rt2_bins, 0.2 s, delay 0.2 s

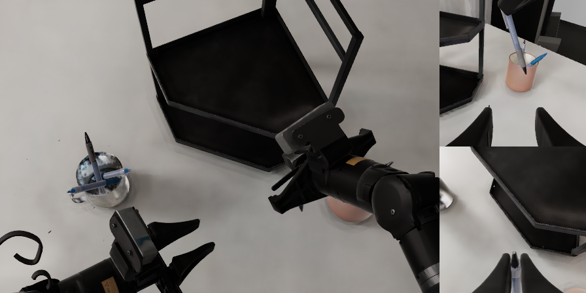R 298 -101 245, 45 49 -75, 70 -71 -5, 10. L 182 20 192, 58 -78 -25, -77 -62 13, 37. Camera 3 -32 980, 38 5 -92, 12 -99 0

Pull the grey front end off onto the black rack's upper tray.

0 113 138 126 155 134 116 255 129 122 127 128 124 126 163
